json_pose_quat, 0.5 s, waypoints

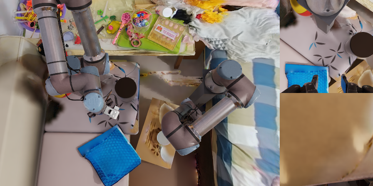R -173 -310 179, 36 -3 -93, 91 -22 35, 88. L -216 247 822, 8 4 -100, 59 -81 1, 48. Camera -435 43 2004, 26 1 -97, 2 -100 0
{"right": {"position": [-0.173, -0.310, 0.179], "rotation": [0.124, 0.769, 0.613, 0.133], "gripper": 0.088}, "left": {"position": [-0.216, 0.247, 0.822], "rotation": [0.007, -0.949, -0.311, -0.044], "gripper": 0.048}}

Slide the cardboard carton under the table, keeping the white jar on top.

{"right": {"position": [-0.139, -0.283, 0.180], "rotation": [0.116, 0.743, 0.644, 0.139]}, "left": {"rotation": [0.008, -0.949, -0.311, -0.044], "gripper": 0.049}}
